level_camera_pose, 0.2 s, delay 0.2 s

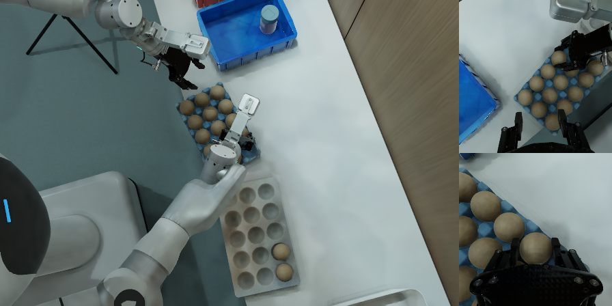R 30 1175 332, 22 82 53, 92 0 -38, 40. L -85 1028 439, 55 82 -16, -30 1 -95, 49. Camera 1230, 0 97 23, 100 0 0
R508794333522582553592500462040 L479757360555582484470501405049

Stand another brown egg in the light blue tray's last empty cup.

R508794333522582553592500462050 L479757360555582484470501405050
